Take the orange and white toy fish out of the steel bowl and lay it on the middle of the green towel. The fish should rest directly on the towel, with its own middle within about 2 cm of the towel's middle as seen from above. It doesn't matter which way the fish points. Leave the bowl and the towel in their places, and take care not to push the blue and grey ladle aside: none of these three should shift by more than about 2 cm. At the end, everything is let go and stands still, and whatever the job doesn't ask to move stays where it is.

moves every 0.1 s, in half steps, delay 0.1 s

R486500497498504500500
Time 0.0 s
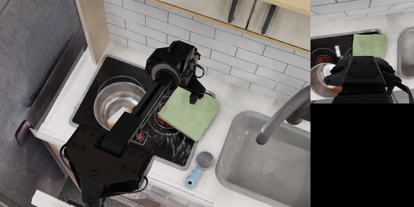C565 R511692345505600505413502550052

R473500490496508498500
R455498483494514496500
R431500480490516495500
R433496482490510495500
R433496482490510497500
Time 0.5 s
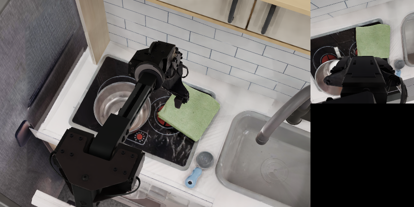C565 R501692342509600499421507561052

R435498480490514497500
R443500480492510495500
R459500485494506498500
R467504486494506498500
R471508486496506498500
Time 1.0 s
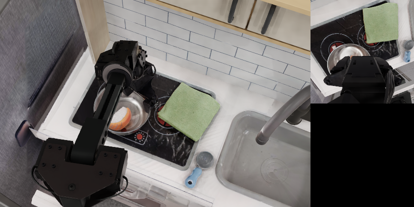C565 R490691340510599492429513569052

R473508488496504498500
R479506489496504498500
R483506489496502500500
R485506489496502500500
R489510491496504500500
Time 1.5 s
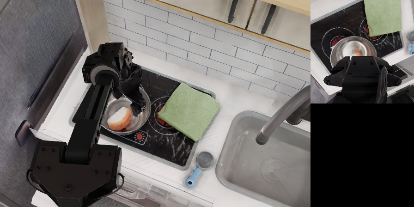C565 R484693338511599490433515573052

R491514491
R493516492496502498500
R495510492
R496506494
R500504494
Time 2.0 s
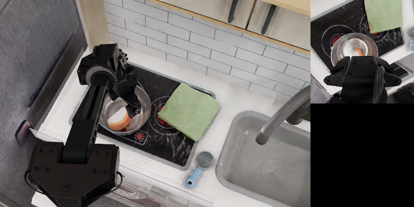C565 R482693338512599489434516574052

R500504494
R500504496
R500504496
R498502496
hold
hold
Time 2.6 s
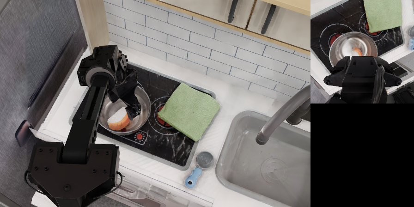C565 R482694337512598487434517573052

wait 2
R494522500
R488540501500496500500
R490528501
R496528500
R498530502
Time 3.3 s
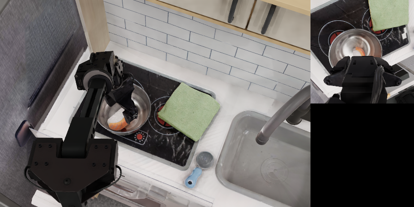C565 R481699337512599489433516573052

R498530500
R498524500
R500520500
R500518500
R500516500
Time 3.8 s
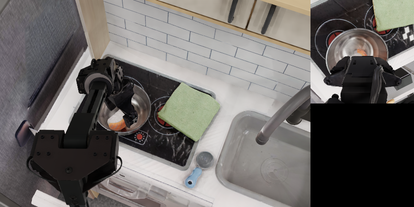C565 R480704337512599488433517572052

R500516502
R500518502
R498512500
R500506500500498500468
R500502502500498500468
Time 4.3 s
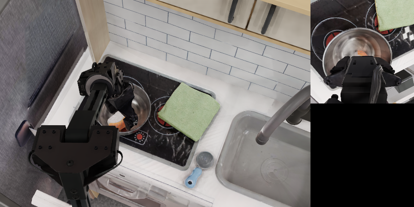C565 R480707337512599488433517572045

R500502500500498502482
R500502502500498502490
R500502502500500500490
R500502500500500500490
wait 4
R504484502
R506466506
R517434509
R528408508
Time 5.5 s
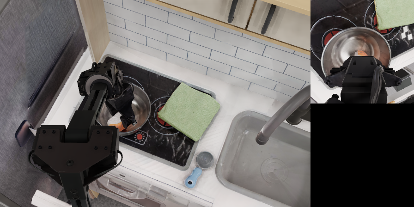C565 R480706336513598485432520571031

R547424515
R567450514506502500490
R564470508
R566486508
R571498511
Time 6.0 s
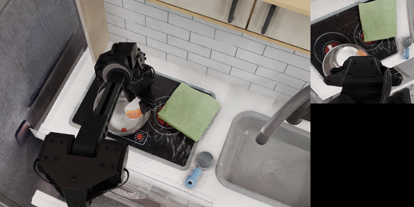C565 R491694339512598487431518570031

R580500509
R558502504
R556506506
R565512510
R568516508
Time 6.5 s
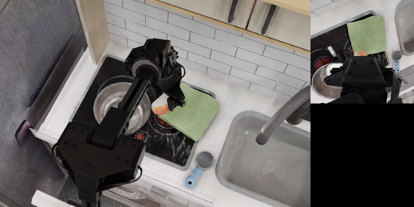C565 R506695341511599487431517570031

R552510505
R532514506
R524520506
R520522503
R518518501
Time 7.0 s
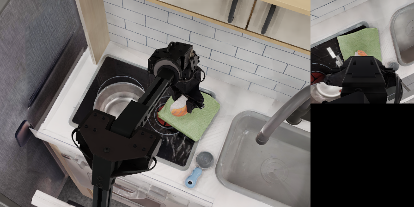C565 R514701342511598486432517571031

R516512501
R516508503
R512502503
R510502501
R510504503
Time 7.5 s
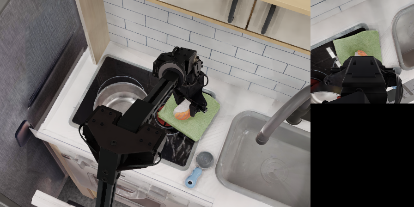C565 R516705342511598486432517571031

R508506503
R508506501
R508502501
R506500500
R506500500
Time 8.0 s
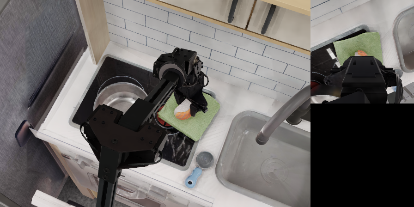C565 R516706343512598487431517571031

R506500500
R506498500
R506498500
R506500500
R504498498
R504498498
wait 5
R500500500500500500514
R500500502500500500512
R500500500500500500507
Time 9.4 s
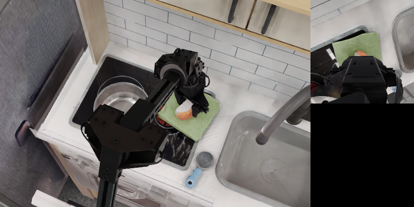C565 R517707342512598487432518571037

hold
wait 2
R498484502500500500510
R498470502500500500510
R500442502500500500505
R498418500
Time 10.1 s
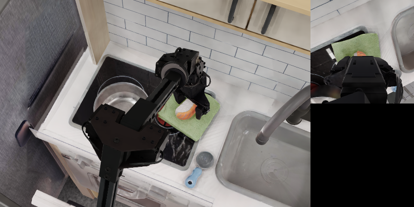C565 R517704342511598484432519571050

R500428502
R500450502
R498476498
R498490498
R498496498
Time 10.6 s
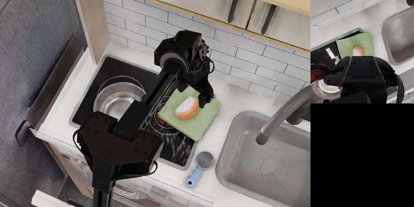C565 R518693343512598486432519571050

R498496498
R498496498
R498496498
hold
hold
hold
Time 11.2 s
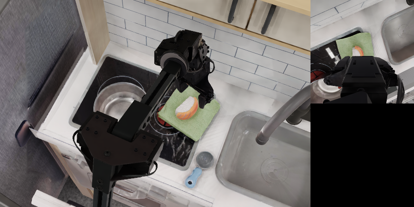C565 R518692343512598486432519571050

hold
hold
hold
hold
hold
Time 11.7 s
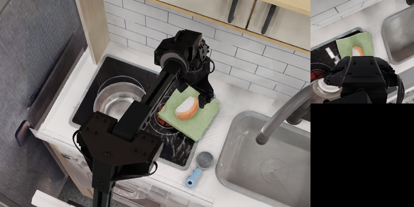C565 R517692343512598485432519571050

hold
hold
hold
hold
hold
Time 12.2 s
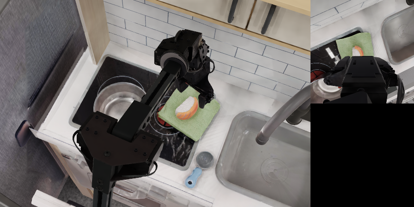C565 R517692343512598485432519571050

done
